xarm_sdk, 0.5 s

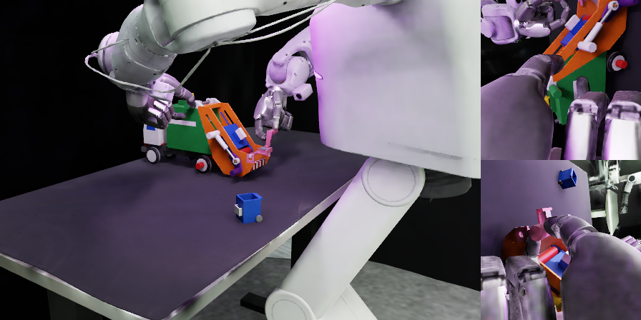R 333 -58 111, -61 69 -39, -50 5 87, 12, tips -36 -85 195, -33 -103 194, -18 -75 99, 1 -78 91, 19 -87 80. L 433 158 183, -39 -81 -44, 74 1 -68, 26, tips -43 78 196, -41 112 197, -17 75 101, 3 76 93, 21 82 84. Camera -227 922 338, 54 -80 -26, -83 -56 0
right.set_servo_cartesian([332.6, -58.1, 110.9, 114.0, 18.4, -130.9])
right.set_gripper_position(107)
right.move_thumb(-35.9, -84.8, 195.1)
right.move_index(-32.8, -102.6, 193.8)
right.move_middle(-17.5, -74.8, 99.2)
right.move_ring(1.1, -78.5, 90.6)
right.move_little(19.3, -86.8, 80.1)
left.set_servo_cartesian([432.9, 157.9, 182.9, -123.1, 36.2, 133.1])
left.set_gripper_position(233)
left.move_thumb(-43.1, 78.3, 196.3)
left.move_index(-41.3, 112.1, 196.5)
left.move_middle(-16.6, 74.7, 100.7)
left.move_ring(2.8, 75.6, 92.7)
left.move_little(20.6, 82.5, 84.1)

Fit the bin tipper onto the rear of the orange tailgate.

right.set_servo_cartesian([332.4, -59.9, 104.8, 113.2, 19.5, -131.1])
right.set_gripper_position(0)
right.move_thumb(-35.9, -84.7, 195.2)
right.move_index(-32.8, -102.5, 193.7)
left.set_servo_cartesian([432.9, 157.8, 182.9, -123.1, 36.1, 133.2])
left.set_gripper_position(249)
left.move_index(-41.0, 111.2, 196.2)
